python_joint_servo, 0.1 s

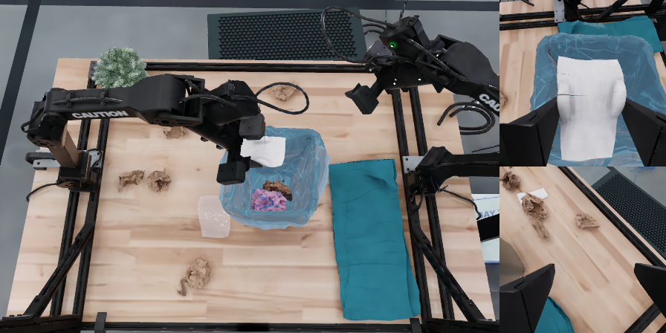R joints -39 63 67 -59 -1 -1, 176 -246 249, 35 45 -82, 78 -62 0, 79. L joints 1 102 111 -59 3 4, -15 -8 295, -6 -62 -78, -100 9 0, 57. Camera -298 11 1019, 32 0 -95, 1 -100 1
right.servo_j([-0.682, 1.098, 1.176, -1.038, -0.025, -0.019])
right.gripper.move(0.079)
left.servo_j([0.018, 1.775, 1.940, -1.029, 0.060, 0.069])
left.gripper.move(0.057)

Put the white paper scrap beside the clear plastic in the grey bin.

left.servo_j([-0.029, 1.846, 1.950, -0.952, 0.017, 0.026])
left.gripper.move(0.016)
